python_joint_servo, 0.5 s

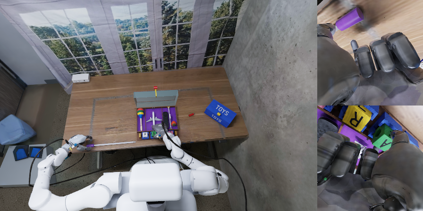R joints -57 -35 -47 -134 -70 -37 48, 397 21 55, -2 17 -98, -100 -5 1, 34, tips -46 -145 242, -43 -188 242, -15 -141 140, 8 -146 132, 23 -149 128. L joints 116 69 -31 -78 16 -42 3, 319 499 46, 2 -21 -98, 100 10 0, 40, tips -65 136 233, -65 186 233, -27 144 136, -6 144 133, 13 147 129. Camera -112 -8 1353, 51 0 -86, 0 -100 0
right.servo_j([-1.000, -0.603, -0.814, -2.331, -1.220, -0.648, 0.829])
right.gripper.move(0.034)
right.move_thumb(-0.046, -0.145, 0.242)
right.move_index(-0.043, -0.188, 0.242)
right.move_middle(-0.015, -0.141, 0.140)
right.move_ring(0.008, -0.146, 0.132)
right.move_little(0.023, -0.149, 0.128)
left.servo_j([2.032, 1.211, -0.542, -1.357, 0.281, -0.740, 0.053])
left.gripper.move(0.040)
left.move_thumb(-0.065, 0.136, 0.233)
left.move_index(-0.065, 0.186, 0.233)
left.move_middle(-0.027, 0.144, 0.136)
left.move_ring(-0.006, 0.144, 0.133)
left.move_little(0.013, 0.147, 0.129)

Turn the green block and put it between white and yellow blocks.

right.servo_j([-0.994, -0.595, -0.824, -2.300, -1.217, -0.646, 0.816])
right.gripper.move(0.000)
left.gripper.move(0.039)
